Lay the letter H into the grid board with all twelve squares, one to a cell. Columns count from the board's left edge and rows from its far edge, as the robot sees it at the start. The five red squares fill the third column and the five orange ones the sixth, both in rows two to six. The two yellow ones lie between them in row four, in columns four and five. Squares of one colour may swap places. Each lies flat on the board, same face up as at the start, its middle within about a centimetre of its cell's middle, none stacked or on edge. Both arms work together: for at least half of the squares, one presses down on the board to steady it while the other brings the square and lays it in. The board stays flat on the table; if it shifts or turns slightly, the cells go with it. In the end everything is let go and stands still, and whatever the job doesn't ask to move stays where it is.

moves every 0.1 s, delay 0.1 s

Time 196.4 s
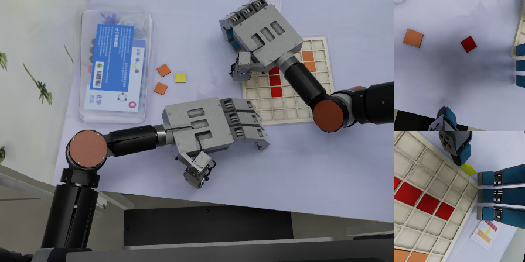C574 R522722361500600504500504400027e614651307 L506718296485598487566520573142e431690233

R500501500500500500486
R500501500500500500489
hold
hold
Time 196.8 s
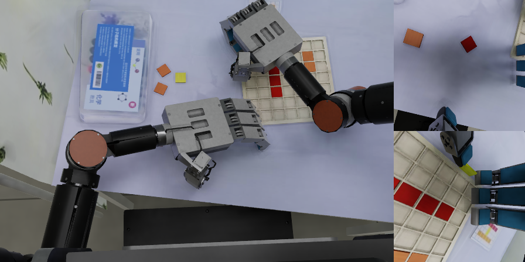C574 R522722361500600504499504400012e614651307 L506718296485598487566520573142e431690233

hold
R500500500
R500499500
R500495500
R500491500
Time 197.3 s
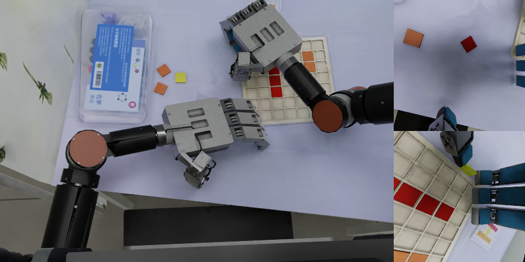C574 R522722361500600504500504400012e613650307 L506718296485598487566520573142e431690233

R500488500499500493500
R500487500499501485500
R498485500499501483500
R497485499499500483500
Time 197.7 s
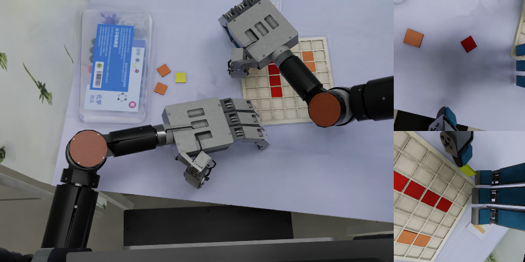C574 R523717361521598503499503400012e611644309 L506718296485598487566520573142e431690233

R497491500500500492500
R497497500
hold
hold
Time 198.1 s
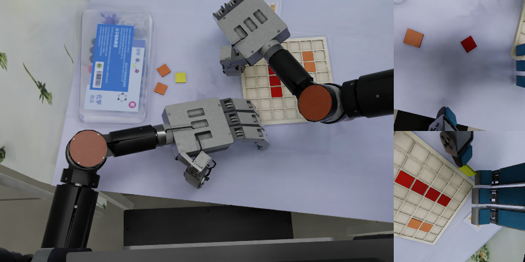C574 R522714361528596503499504400012e607639309 L506718296485598487566520573142e431690233

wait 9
R501500498e501498501
R503500494501499500500e501492501
R507500490502497500500e502485502
R514502486502496500500e504480503
R524505484501497499500e505477502
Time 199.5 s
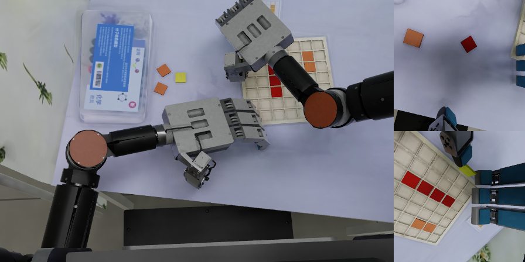C574 R524715357526596505502505400012e608635310 L506718296485598487566520573142e431690233

R534508485501498498500e505475502
R543509487e505474501
R549507490500500497500e507474500
R552506493500501496500e507477499
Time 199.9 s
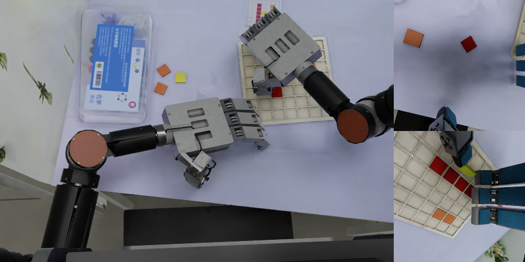C574 R540718351527596506504505400012e610625310 L506718296485598487566520573142e431690233

R549503496500501497500e506481498
R540502498500501497500e505485498
R524500500e503492499
R509499500e501497500
